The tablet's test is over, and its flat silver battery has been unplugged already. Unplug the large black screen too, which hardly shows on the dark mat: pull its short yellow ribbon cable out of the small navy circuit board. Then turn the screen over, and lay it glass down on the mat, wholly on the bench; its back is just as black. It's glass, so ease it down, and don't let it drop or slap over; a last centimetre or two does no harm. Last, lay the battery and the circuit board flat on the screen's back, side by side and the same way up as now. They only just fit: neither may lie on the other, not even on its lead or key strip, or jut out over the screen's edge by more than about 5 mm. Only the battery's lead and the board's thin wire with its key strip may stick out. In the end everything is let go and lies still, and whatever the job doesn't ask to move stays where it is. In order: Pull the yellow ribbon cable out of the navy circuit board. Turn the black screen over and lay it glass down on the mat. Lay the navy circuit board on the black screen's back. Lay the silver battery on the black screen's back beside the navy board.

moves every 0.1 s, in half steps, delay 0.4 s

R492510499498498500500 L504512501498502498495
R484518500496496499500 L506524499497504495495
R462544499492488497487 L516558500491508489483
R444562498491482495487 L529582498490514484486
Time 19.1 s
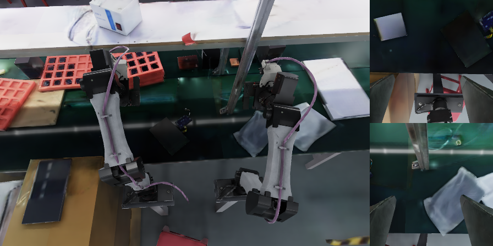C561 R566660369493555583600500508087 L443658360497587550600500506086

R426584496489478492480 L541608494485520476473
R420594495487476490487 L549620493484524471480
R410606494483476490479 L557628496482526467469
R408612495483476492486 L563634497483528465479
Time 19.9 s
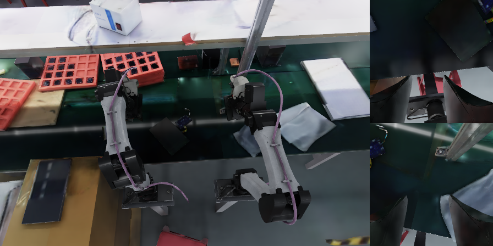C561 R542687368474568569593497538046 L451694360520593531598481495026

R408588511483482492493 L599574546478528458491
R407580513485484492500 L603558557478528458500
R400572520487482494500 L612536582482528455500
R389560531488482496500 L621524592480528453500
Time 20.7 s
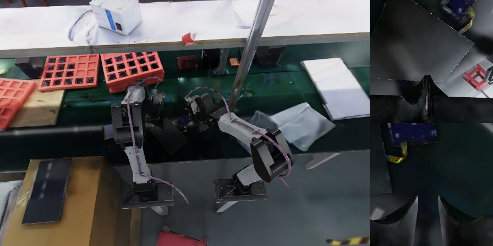C561 R509723371467585542577499564028 L479725375556582486580442483000

R473494516505500507500 L524498515506502485500
R476488513505500507500 L516490514506502489500
R481490507 L514492512505500491500
R481490507 L512492512505500491500
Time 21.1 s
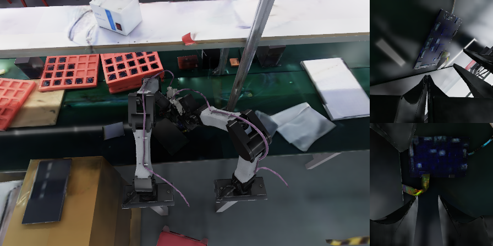C561 R500730374467587537574499568028 L488731382564573476571432482000

R481490507 L513494508503500490500
R481490507 L513494508503500490500
R483490508 L511496508503502492500
R487490508 L507498507
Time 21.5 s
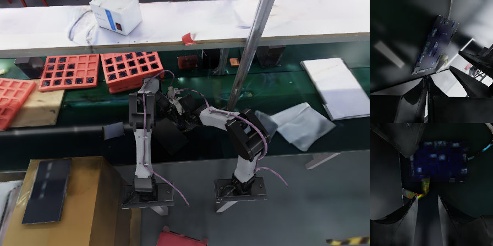C561 R500729374466586538574499568028 L489730382565572477570431482000

R491492507 L503500505
R495496503 L502500498
hold
hold
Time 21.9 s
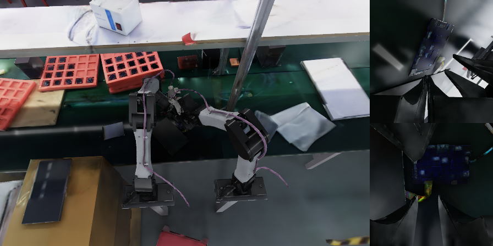C561 R498728375465585539574499568028 L490730384568570478567429480000

hold
hold
hold
hold
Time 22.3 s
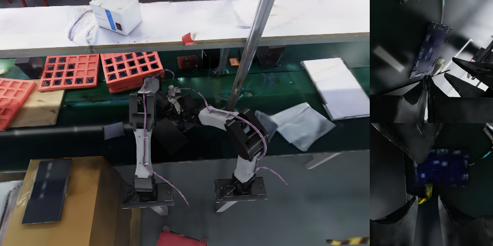C561 R498728375465585539574499567028 L490730384568570478567428480000

R500506498 L504502499
R498512498 L508502497
R501518496 L513504496
R503524490 L513504494
R508528489 L509506491
R510532485494500497500 L505506491
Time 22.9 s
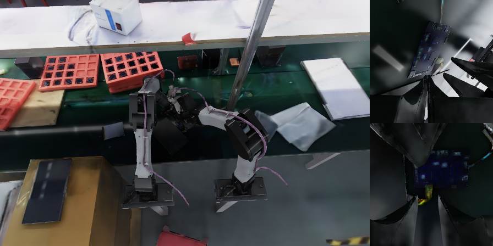C561 R497728376464584541574499568028 L491730383568570477567428480000

R514536484493500495500 L503504490
R517540480493500495500 L503504492
R517534480493500495500 L503508492
R519530476493500495500 L501510492
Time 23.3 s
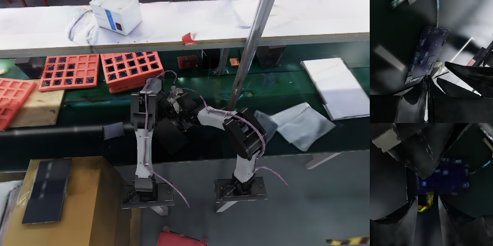C561 R495729378462583542574499568028 L493731383568570477567428479000

R519526476493500495500 L501516492
R519526476493500495500 L501522490
R517524478493500495500 L501526490496496501500
R517524478493500495500 L500528488494496501500
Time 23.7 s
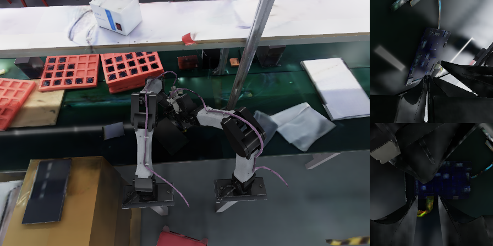C561 R495731378462583542574499568028 L493732383568570477567429478000

R514518484495500495491 L500528488492496501500
R510512489496500497491 L500530488494498501500
R507508491496500497476 L498530488494498503500
R505508491496500499481 L496530487494498503500
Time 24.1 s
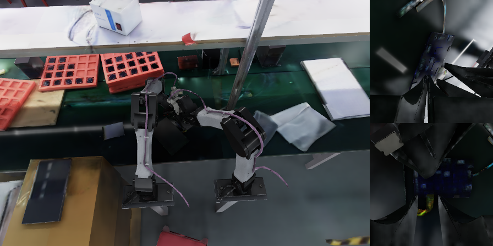C561 R496732376463584541574499568028 L493733384568570479567429478000

R503508490496500499490 L494530487493500505500
R503508490496500499490 L494530487493500505500
R503508490496500499490 L494530487493500505500
R508504485 L492530487495500505500
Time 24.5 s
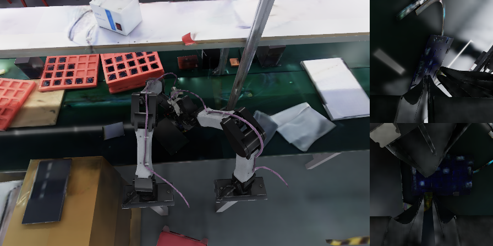C561 R497733376464584541574499567011 L494733384569569479566427479000

R513502482 L492530487495500505500
R517498476 L489528488495502507500
R520494474 L488528488497502510500
R522492475 L485528490499504510500
R521490477 L485528490499504510500
R520488485 L485528492499504510500
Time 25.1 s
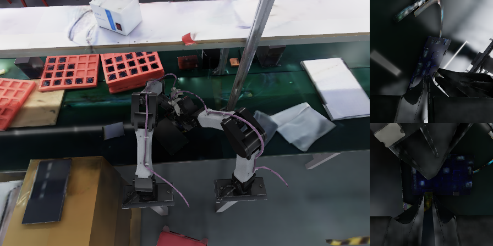C561 R497733376463583541574499567011 L495733383572566479564425481000

R520488489 L485528490498504512500
R519486493 L485528490498504512500
R519484495 L485528490498504512500
R514484500 L485528490499504510500
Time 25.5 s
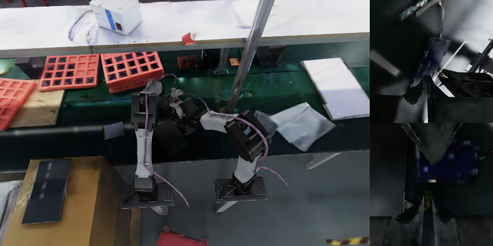C561 R500733370463585538573501568011 L495733383572566479564425482000

R511484506 L485528490499504510500
R509484511504502499490 L485528490498504512500
R509484511506502499490 L485528490498504512500
R507484511506502499490 L485528490498504512500
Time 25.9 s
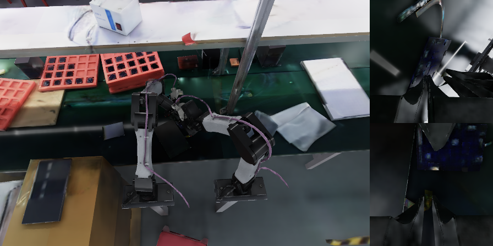C561 R502733368463585537573502568011 L495733383572566479564425482000

R507484511 L485528490499504510500
R505486511506502499490 L485528490499504510500
R502486512506502499490 L485528490498504512500
R500486514506502501490 L485528490498504512500
R498486514506500501490 L485528490498504512500
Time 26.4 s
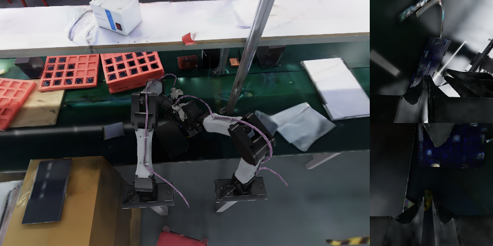C561 R502733367464586536573502568011 L495733383572566479564425482000

R498488512506502501490 L485528490499504510500
R498490512 L485528490499504510500
R498490512 L485526492499504510500
R499494510 L485528490498504512500
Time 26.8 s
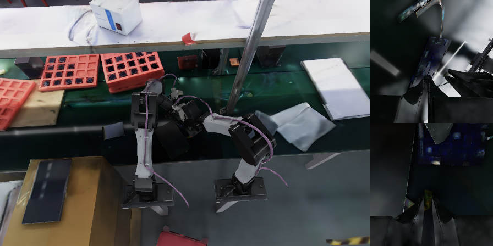C561 R502732367464586536573502568011 L495733383572566479564425482000

R497494510 L485528490498504512500
R497494508 L485528490498504512500
R497494508 L485526492498504512500
R497494508 L485526492498504512500
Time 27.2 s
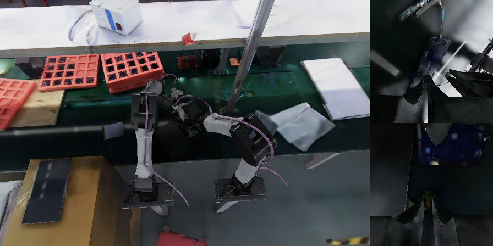C561 R502732367464585537573501568011 L495733383572566479564425482000

R497494508 L485526492498504512500
R497494506 L485528492498504512500
R497494506 L485526492498504512500
R497494506 L485526492498504512500
R497494506 L485526492498504512500
R497496504 L485526492498504512500
L485526492498504512500
L485528492498504512500
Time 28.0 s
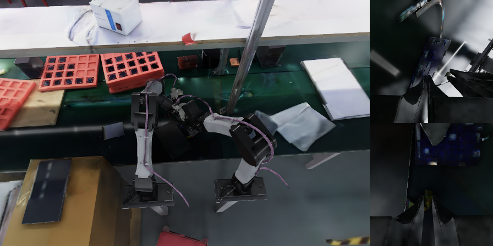C561 R503731368464585538574500568011 L495733383572566479564425482000

L485526492498504512500
L485514494503504510500
L486504498507504511500
L483486506513504510514
L482466512519504509506
L464458529529506496510
L441456546536506485505
L426448564544506474519
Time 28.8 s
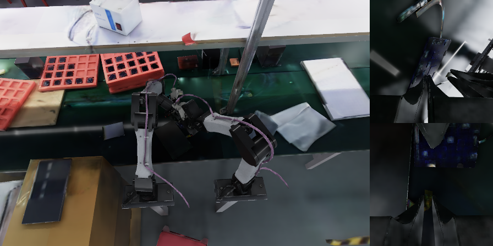C561 R502731368464585539574500568011 L495733383572566479563425482002

L417448575547504464514
L430464551542504461516
L444476526539506463509
R496492501 L454482498537506469511
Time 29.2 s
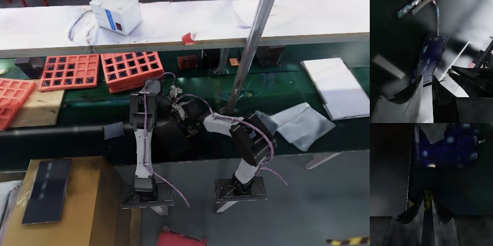C561 R502731369464585539574500568011 L490730387574565484560425472018

R492484503 L458486486536504475507
R489478505 L467486479527502480506
R490476501 L469486479521502491500
R490476499 L474488486518504501500
